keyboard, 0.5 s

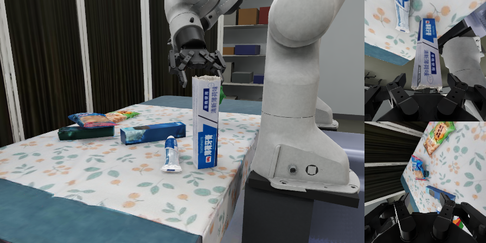R -20 -8 1051, -62 68 -40, 62 73 28, 63. L 50 74 655, 21 71 -68, 95 1 30, 85. Camera 282, 0 25 97, 100 1 0

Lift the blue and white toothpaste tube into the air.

L> a32 r4 w50 i5 e4 l2
